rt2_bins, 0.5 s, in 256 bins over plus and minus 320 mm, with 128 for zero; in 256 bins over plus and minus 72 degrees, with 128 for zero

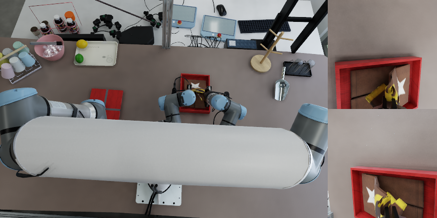R 514 -261 135, 52 8 -85, -85 4 -52, 10. L 515 -156 138, 51 -11 -85, 86 0 52, 10. Camera -140 -2 1443, 39 0 -92, 4 -100 2

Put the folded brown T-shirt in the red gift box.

0 124 128 116 128 124 128 187 124 128 116 127 124 129 184
